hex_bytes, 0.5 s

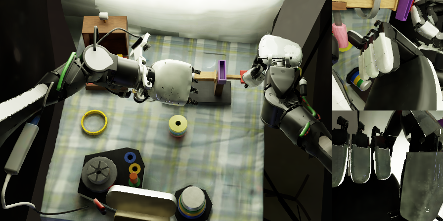R 198 908 532, -62 68 39, -53 0 -85, 0, tips 43 84 63, 45 58 67, 27 75 4, 41 71 -10, 53 70 -27. L 2 929 484, 0 100 8, 100 0 -5, 14, tips 20 -91 79, 20 -50 80, 19 -74 17, 37 -73 8, 51 -74 -6. Camera 1016, 0 90 43, 100 0 0

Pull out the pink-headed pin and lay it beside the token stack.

800800800800800800FFF80080080080080080080080080080080080080080080075A8087F7800800800FFF800800800800800800800800800800800800800800800
